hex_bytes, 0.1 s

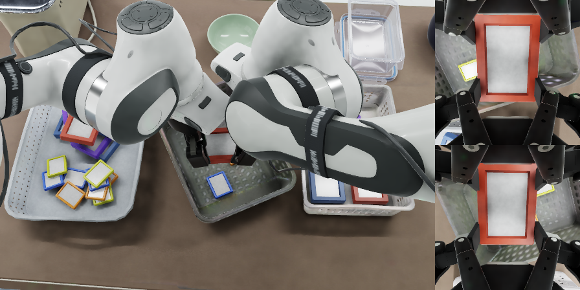R 27 724 401, -24 97 -1, -8 -1 100, 71. L -33 723 396, 17 99 1, 7 0 -100, 66. Camera 858, -1 88 48, 100 1 0

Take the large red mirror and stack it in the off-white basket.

8008008007F47FB8006C38008008008008008006C2
